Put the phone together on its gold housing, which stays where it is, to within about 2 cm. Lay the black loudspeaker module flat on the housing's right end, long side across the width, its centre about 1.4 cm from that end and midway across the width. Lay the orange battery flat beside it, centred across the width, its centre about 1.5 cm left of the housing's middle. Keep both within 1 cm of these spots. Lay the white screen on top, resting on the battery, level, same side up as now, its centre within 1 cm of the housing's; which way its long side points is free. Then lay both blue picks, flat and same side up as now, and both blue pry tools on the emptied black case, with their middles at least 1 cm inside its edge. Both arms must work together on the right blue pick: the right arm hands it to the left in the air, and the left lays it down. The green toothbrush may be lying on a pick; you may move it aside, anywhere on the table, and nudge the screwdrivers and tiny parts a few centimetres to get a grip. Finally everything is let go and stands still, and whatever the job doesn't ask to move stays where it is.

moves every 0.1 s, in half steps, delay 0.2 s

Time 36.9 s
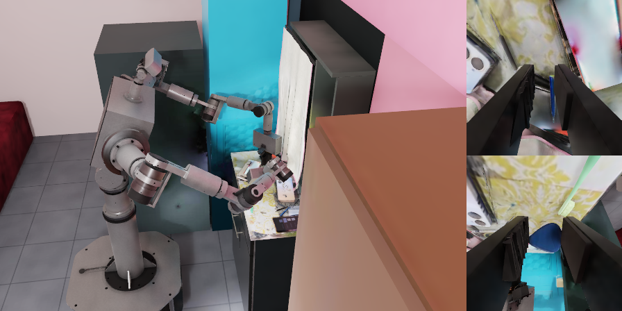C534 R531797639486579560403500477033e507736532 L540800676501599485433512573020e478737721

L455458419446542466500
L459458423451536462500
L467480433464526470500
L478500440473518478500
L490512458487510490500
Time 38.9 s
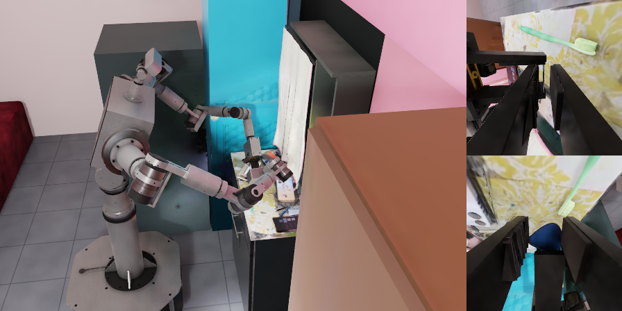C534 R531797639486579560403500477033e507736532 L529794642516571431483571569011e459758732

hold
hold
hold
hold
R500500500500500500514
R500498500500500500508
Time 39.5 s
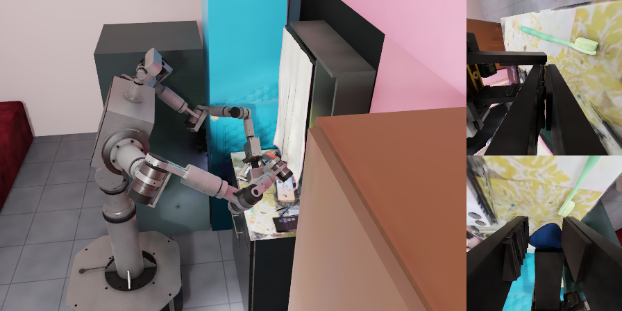C534 R531797639486579559403500477033e507736531 L529794642516571431484571569001e459758733

R505500481498498498500 L498488516500496502500
R509502463497496495500 L497476534502494502500
R521504457485476478500 L512488569510468512500
R526504459476458460500 L524504597519440523500
R529500470470448455500 L528512609521430521500
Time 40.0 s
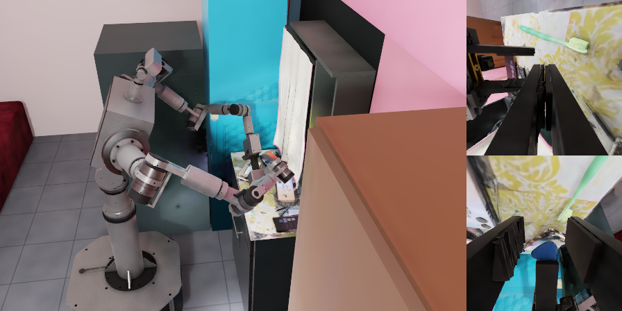C534 R532797634487582556404504473041e508734530 L529791648518573434476569569001e459757735

R528502472466442457500 L532512614521424519500
R530498474465438463500 L530514614518422515500
R530498472464436468500 L532512612515422508500
R528498474470436467500 L530514612512420504500
R528500472475434466500 L530512612510418499500
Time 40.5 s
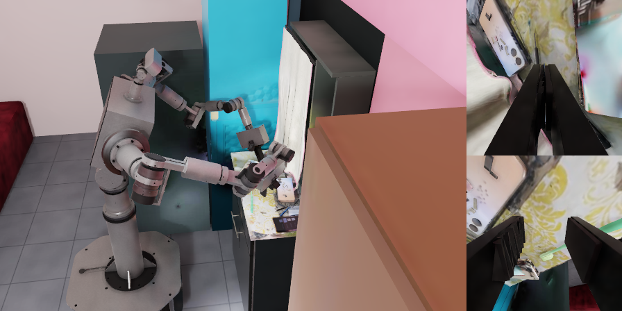C534 R540799624499597525437519424041e510723540 L537794678538587469424549542001e456758740

R531502468483432463500 L526512601507426493500
R531502470492432460500 L525510591505434491500
R533502468502432460500 L516522567503454492500
R531504468510432461500 L512532544503470492500
R532506464514436458500 L503534521503486496500
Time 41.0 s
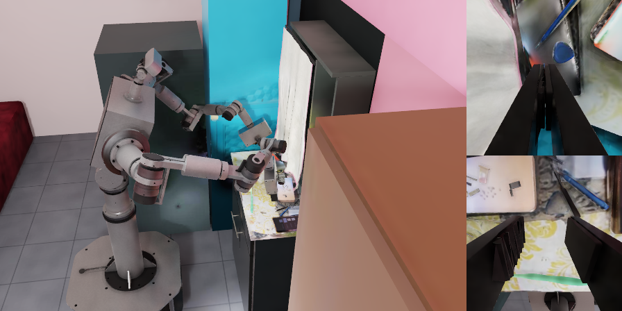C534 R549799617524595519510517402041e512718533 L545798706551586508416552485001e453761738

R528506464517438456500 L499530504
R525506465515444454500 L498518500
R525506465514452449500 L498506502
R518510472508462457500
R514512474503470464500
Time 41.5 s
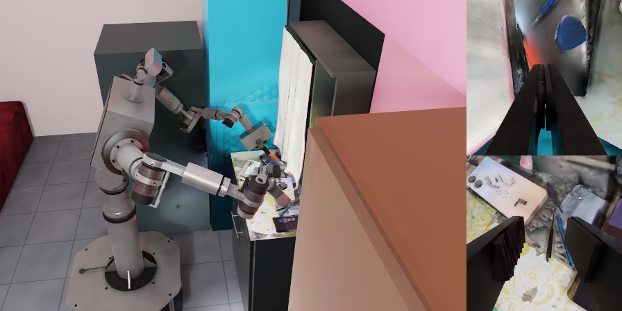C534 R556799611542577549563514424041e513720508 L546804709552585512417553481001e450763737

R508516485503482478500
R503522490501494490500
R501512496
hold
hold
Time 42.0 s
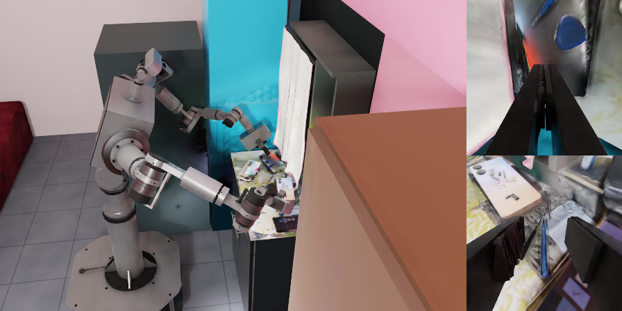C534 R559803606548564560578500438041e510723498 L546804709552585512417553481001e450763737

hold
R500500500500500500477 L500504500500500500513
R500500500500500500477 L500510500500500500513
R500516502500500500492 L492514499
R498534500 L484514496
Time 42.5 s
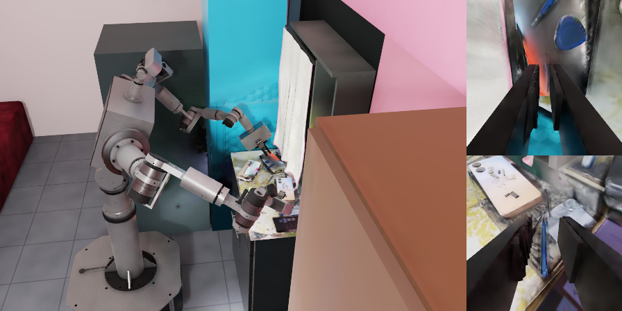C534 R559803606548564560578500438021e510724498 L546805709552585512417553481014e450763737

R498536500 L475506494
R498532500 L469496491
R498518500 L464458497496500514500
R498506500 L463422503492500525500
L478422509489500535500
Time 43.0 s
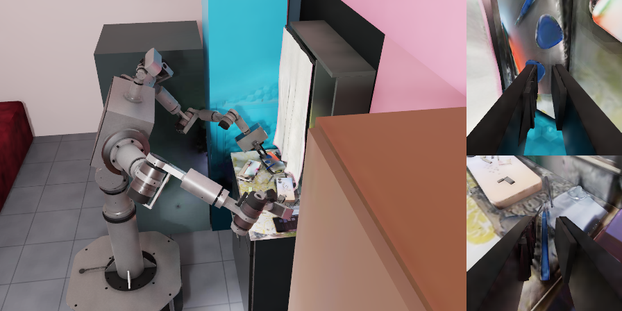C534 R559809607548564560578500438019e509727499 L537804707546588511414548480014e450763737

L482444513487500545500
L490460511491500533500
L497472506493500521500
L497488504496500512500
L502494500
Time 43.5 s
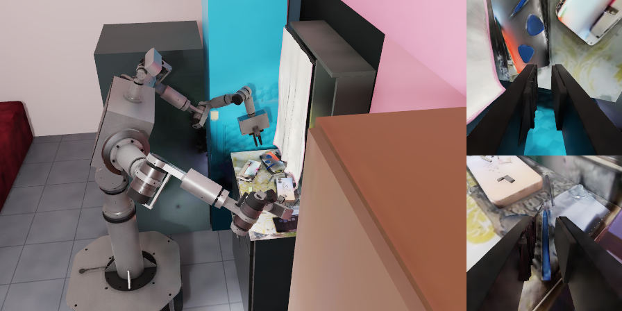C534 R559809607548564560578500438019e509728499 L532791710518598504404518477014e463754734

hold
hold
hold
R500500500500502500481
R502498500500502500481
R500500500500500500494
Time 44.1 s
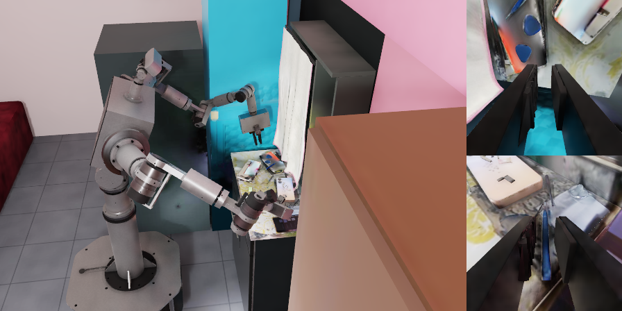C534 R559809607548564560578500437013e509727499 L533790710517599503404517477014e465752734

R500500500500500500494
R500500500500500500494
hold
R500476500
R500452500
R498446542502500498494
R496452584505502495494
R486472619509502493494
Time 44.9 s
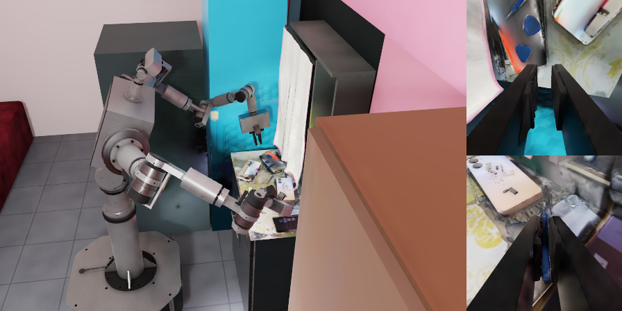C534 R559804608548564559577500437007e510726500 L533790710517599503404517477014e465752734

R484492633511502494494
R482498639511502494494
R482498639509502493494
R482500639509502493494
R482500639509502493494
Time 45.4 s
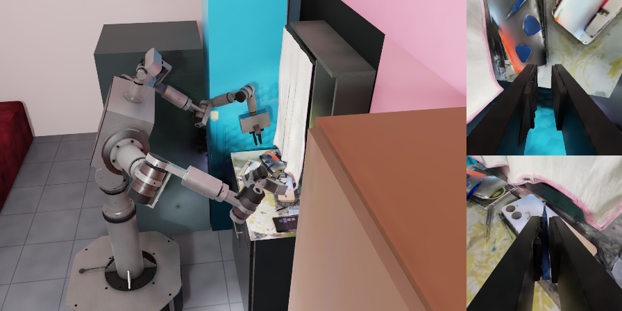C534 R556799643554555563576500435007e505736527 L533790710517599503404517477014e465752734

R480498635509500493494
R480498633509500493494
R483512601507502495494
R484528570506500499494
R493534533
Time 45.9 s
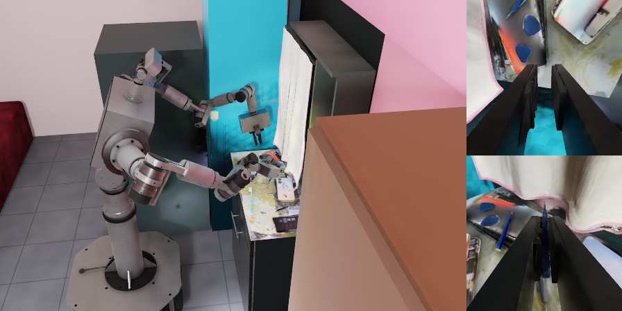C534 R553799676559546567575500434007e492740558 L533790710517599503404517477014e465752734

R494532511
R500518502
R498506500
hold
hold
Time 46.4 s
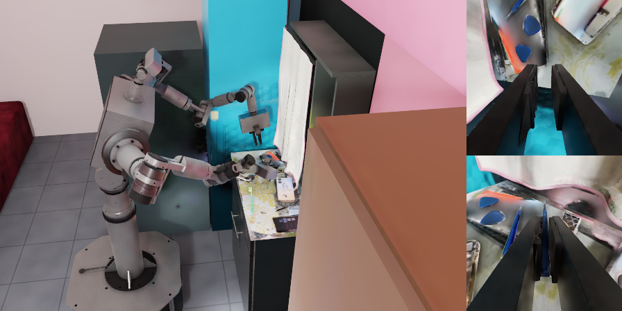C534 R552806679559546567575501434007e483738571 L533790710517599503404517477014e465752734

hold
R500500500500500500514
R500498500500500500514
R498476498498500500506
R499456494
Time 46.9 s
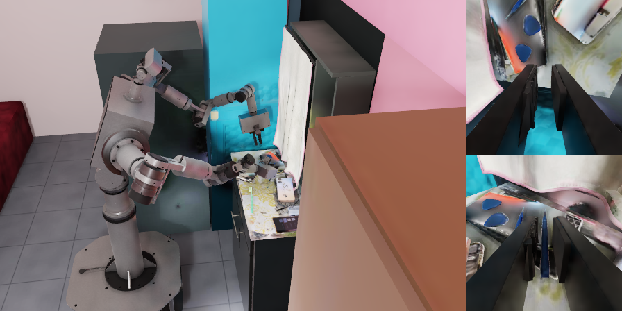C534 R552806680559545567575501434018e484738569 L533790710517599503404517477014e465752734

R484458447486500512500
R470464399474500523500
R465470378470498526500
R466470376470498526500
R469470392472498524500
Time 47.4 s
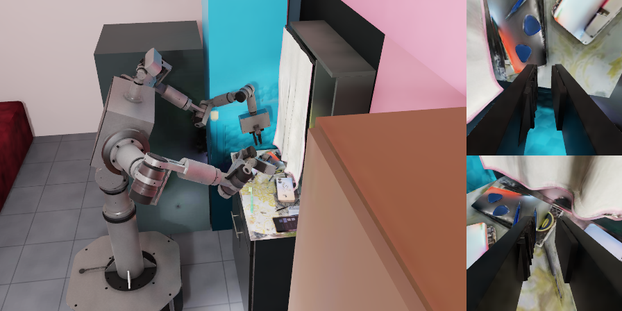C534 R547797666553561559574501433021e499735552 L533790710517599503404517477014e465752734

R476474403475500521500
R484480433484500514500
R489486454488500510500
R494496475493500505500
R499498496
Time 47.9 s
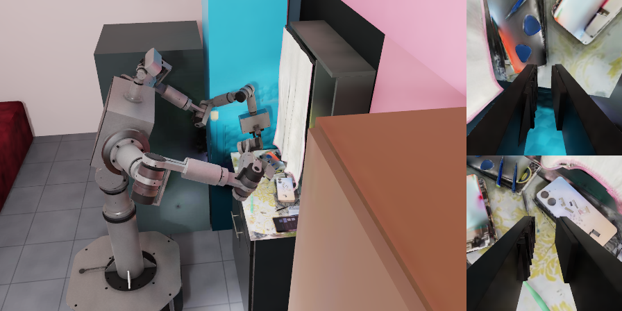C534 R540791640538582543574500433021e510725537 L533790710517599503404517477014e465752734

hold
hold
hold
hold
hold
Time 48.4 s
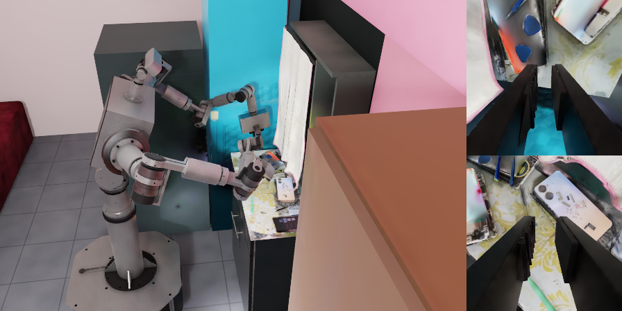C534 R540790640538582543575500433021e511724536 L533790710517599503404517477014e465752734

hold
hold
hold
hold
hold
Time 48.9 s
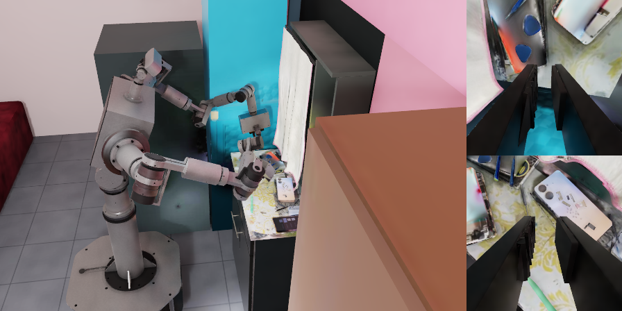C534 R540790640538582543575500433021e511724536 L533790710517599503404517477014e465752734

hold
hold
hold
hold
hold
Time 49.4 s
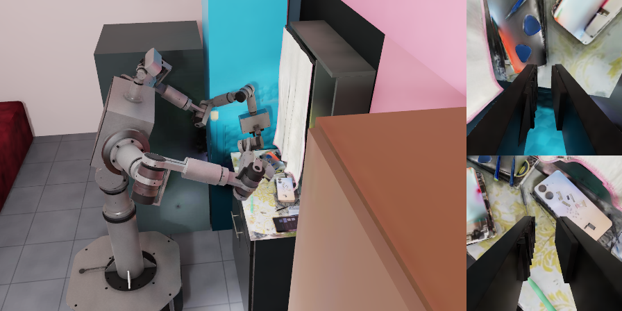C534 R540790640538582543575500433021e511724536 L533790710517599503404517477014e465752734

done
